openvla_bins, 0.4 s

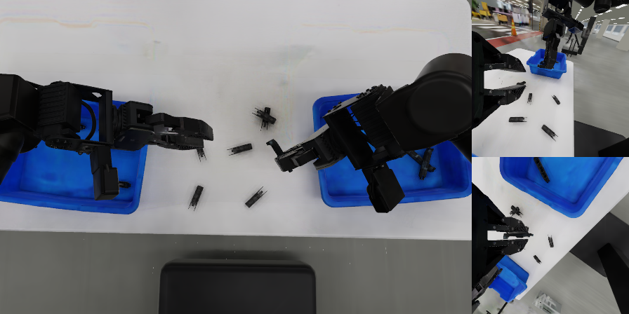R 95 6 721, -44 22 87, -72 50 -48, 14. L -62 -37 696, 82 11 56, -56 36 75, 31. Camera 851, 0 -14 -99

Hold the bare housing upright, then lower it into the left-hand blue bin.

107 132 121 124 112 106 0 159 128 120 126 163 159 78
